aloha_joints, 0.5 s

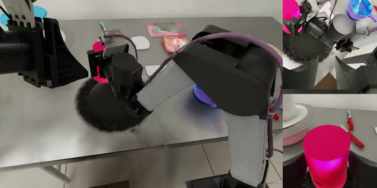R joints 44 121 55 70 27 1, 442 8 125, 95 29 6, 29 -95 -4, 72. L joints -43 64 61 -24 7 -15, 237 49 267, 56 -70 -44, -65 -70 28, 32. Camera -15 -19 502, 59 -16 -79, -17 -98 8
[-0.750, 1.114, 1.067, -0.416, 0.129, -0.255, 0.37, 0.761, 2.118, 0.963, 1.217, 0.465, 0.016, 0.83]

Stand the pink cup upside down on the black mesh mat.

[-0.750, 1.114, 1.067, -0.416, 0.129, -0.255, 0.37, 0.765, 2.142, 0.926, 1.245, 0.477, -0.008, 0.63]
